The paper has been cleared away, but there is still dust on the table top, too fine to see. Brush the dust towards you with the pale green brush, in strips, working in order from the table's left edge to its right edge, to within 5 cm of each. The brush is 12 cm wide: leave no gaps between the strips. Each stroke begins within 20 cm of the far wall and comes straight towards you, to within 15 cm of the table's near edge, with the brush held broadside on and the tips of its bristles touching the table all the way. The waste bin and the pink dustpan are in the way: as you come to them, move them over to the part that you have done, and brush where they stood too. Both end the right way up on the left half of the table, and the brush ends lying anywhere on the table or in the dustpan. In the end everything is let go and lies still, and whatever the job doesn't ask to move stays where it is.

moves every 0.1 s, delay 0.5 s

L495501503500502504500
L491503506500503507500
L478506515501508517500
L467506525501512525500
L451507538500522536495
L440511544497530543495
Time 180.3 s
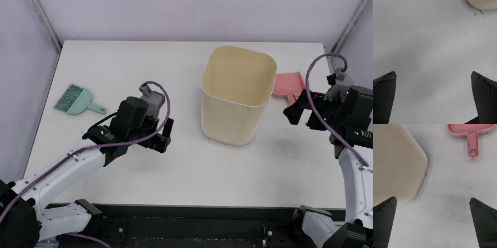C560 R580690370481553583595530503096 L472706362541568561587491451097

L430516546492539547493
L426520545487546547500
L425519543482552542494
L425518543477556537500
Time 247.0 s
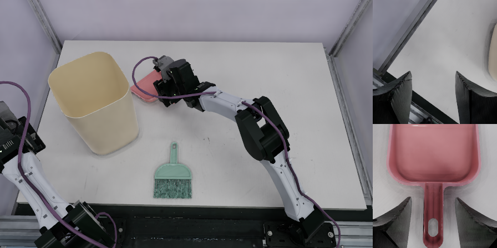C560 R475728416444557560573500569054 L380697348460572557581499559055

R499497501
R500496502
R501496502
R501497502
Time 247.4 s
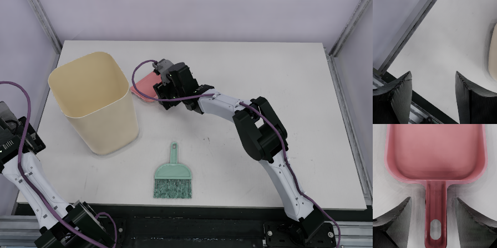C560 R475732415444559559573500569054 L380697348460572556581499559055

R501497502
R500497502
R500497502
R500497501
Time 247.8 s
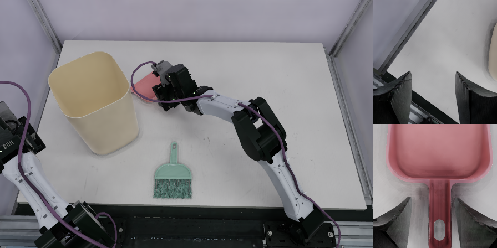C560 R475733415445559559573500568054 L380697348460572556581499559055

R500497501
R500497501
R500491501
R500485501
R500468501
R501451500
R504441484491503499500
R508435467482507498500
R513448443472512497508
R516468422466515495508
R520494408457521490512
R523511404449527484507
R528520402448533478511
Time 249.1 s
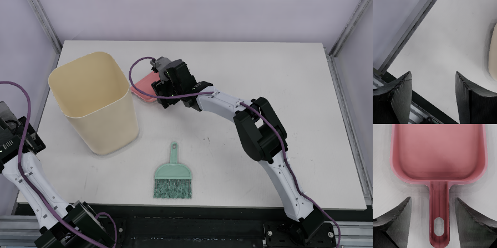C560 R475727414446562557574502567054 L380697348460572556581499559055

R533525401449537473507
R538536402454535469509
R539537407460532467505
R534526428471525471500
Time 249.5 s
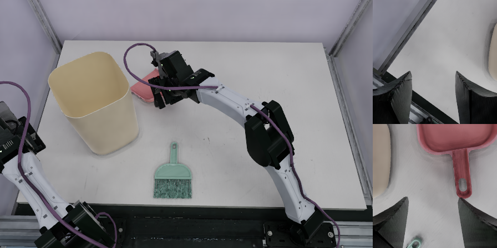C560 R475716398454577545582518554066 L380697348460572556581499559055

R529513448480519477500
R523503469488512484500
R520500481492508489500
R516500486494504491500
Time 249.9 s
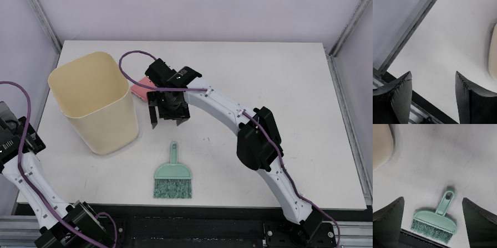C560 R478720374476595519596520519077 L380697348460572556581499559055

R514501488495502492500
R514501489496501492500
R513501489496501493500
R512501490496500493500
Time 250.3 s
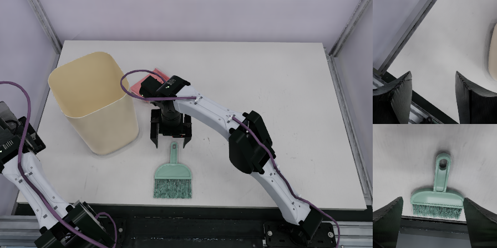C560 R482724361494600504600506500078 L380697348460572556581499559055

R509501491496500495500
R507501493497500496500
R504501495
R502501497
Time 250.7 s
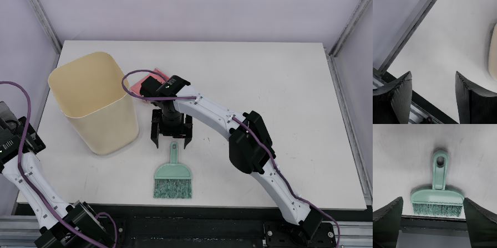C560 R483724361495600503600505497078 L380697348460572556581499559055

hold
hold
hold
hold
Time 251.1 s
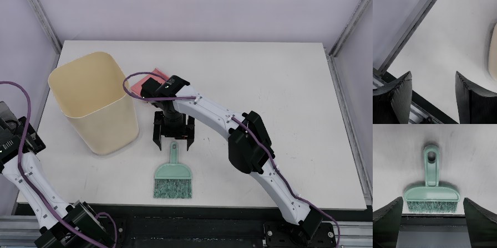C560 R485724359500600500600500496078 L380697348460572556581499559055

R499506500500500500495
R498511499500500500495
R496522498500500500481
R494531497501500501485
R492533500502500502485
R491530503502500503495
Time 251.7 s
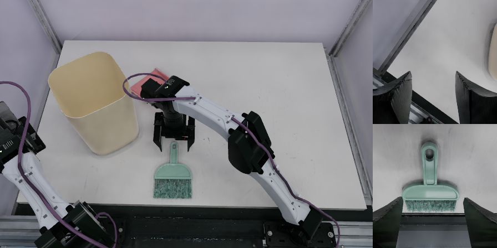C560 R485724358501600499600499496078 L380697348460572556581499559055

R490520507503500504500
R491517507503500504500
R495517505502500502500
R497517503
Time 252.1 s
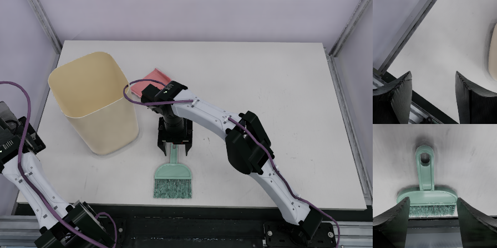C560 R486730356504600496600496497059 L380697348460572556581499559055

R497513503
R497509503
R497506502
R498505502
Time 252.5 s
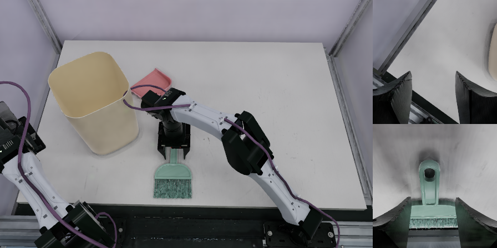C560 R485736356502600498600498497055 L380697348460572556581499559055

R498505502
R498505501
R499505501
R499504501
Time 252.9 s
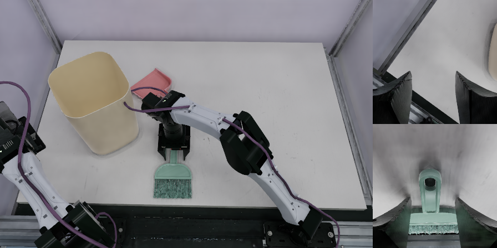C560 R485739356502600498600498497055 L380697348460572556581499559055

R499504501
R499504501
R499504501
R499504501
R499504501
R499503496
R498501491
R498500484500500501495
R498500477500500500495
R498501473
R500500500500500500500
R500500500
R499500503
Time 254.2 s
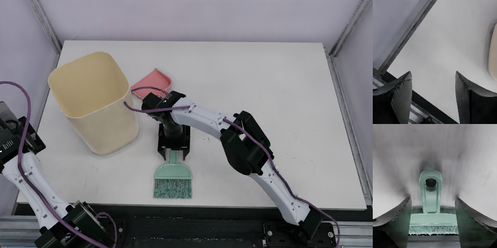C560 R485739357501600499600499496054 L380697347460572556581499559055

R500500503
R500500503
R500499497498500500500
R499499491497499499500
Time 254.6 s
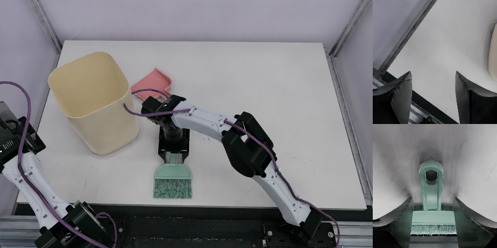C560 R484739354500600501600500496050 L380697347460572556581499559055

R499500486497499499500
R499501481497499499500
R499501482497499499500
R500501483497499499500
R500501486497499499500
R502501488497499499500
R502501488497499499500
R502501488497499499460
R502501489497499499460
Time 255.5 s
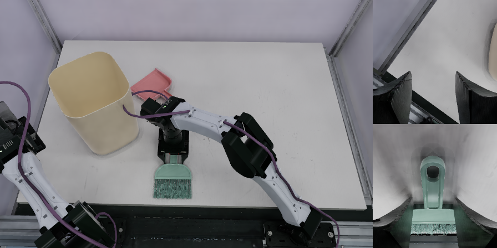C560 R484739353500600501600500496050 L380697347460572556581499559055

R501501489497499499460
R500501492497499500477
R500501492497499500477
R500501492497499500477
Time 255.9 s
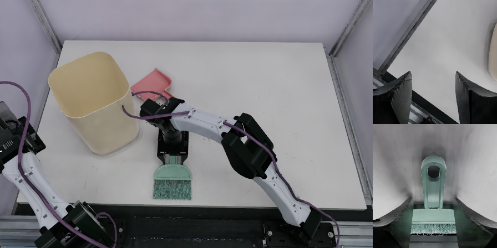C560 R484739352500600501600500496045 L380697347460572556581499559055

R501496493
R501491493
R501481493
R500471494
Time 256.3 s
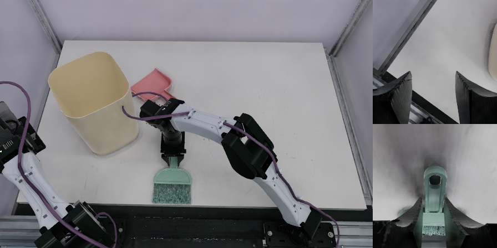C560 R484739351501600501600499496024 L380697347460572556581499559055

R503457493503500500490
R504442497509500501490
R508424501517501502490
R511404504524501503490
R518402525531499507490
R526410545536496510490
R532431571539495511490
R531446591542494511490
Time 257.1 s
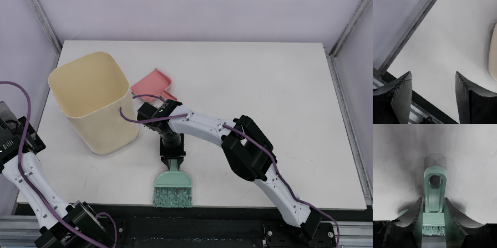C560 R484735348504600501600496498024 L380697347460572556581499559055

R527451608546495510490
R522450614549496509490
R518443613552498507490
R517435612554500505490
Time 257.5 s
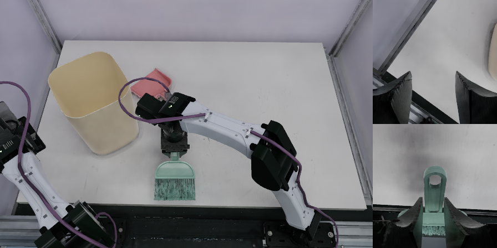C560 R487712350498597525600502501024 L380697347460572556581499559055

R518429611554504503490
R521424609553508502490
R521425598548510501490
R521434586542512500490
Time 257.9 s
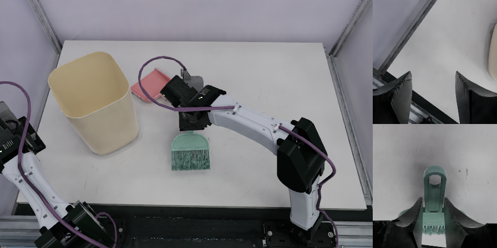C560 R498708373492584554600505507024 L380697347460572556581499559055

R518450565532511499490
R515457549524509499490
R512457534519507501490
R510455526516506503490
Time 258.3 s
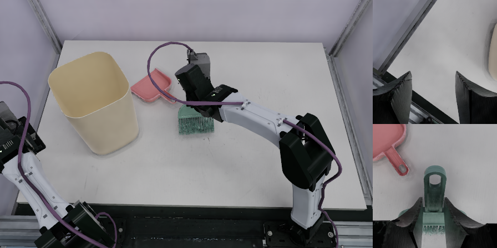C560 R503700400492556582600502508024 L380697347460572556581499559055

R509455522514505504490
R509459520512505504490
R509461519511504504490
R509462518510504504490
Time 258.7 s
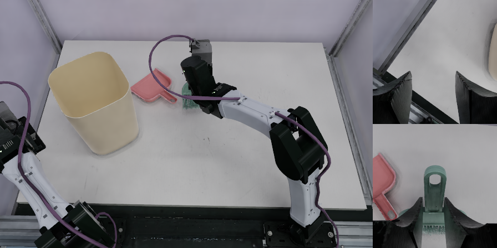C560 R506697414499537593600496502024 L380697347460572556581499559055

R508465516510504504490
R506475511507503503490
R502487504504501502490
R499495499
